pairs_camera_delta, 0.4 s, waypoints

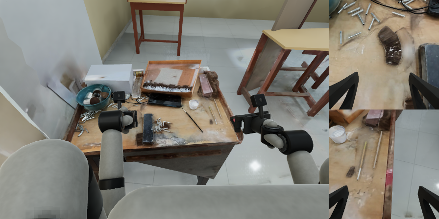R 322 34 675, -16 -21 96, 98 -13 14, 89. L -170 43 702, -8 3 100, 99 -8 8, 67. Base. Camera 612, 1 -69 -73

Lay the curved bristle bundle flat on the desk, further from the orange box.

R: position x=+0 y=+0 z=+0 rotation rx=-0.1 ry=+0.0 rz=-0.1 | L: position x=+0 y=+0 z=+0 rotation rx=+0.1 ry=+0.0 rz=+0.0 grip=+1 | base forward=+19 left=-4 turn_left=-0.1
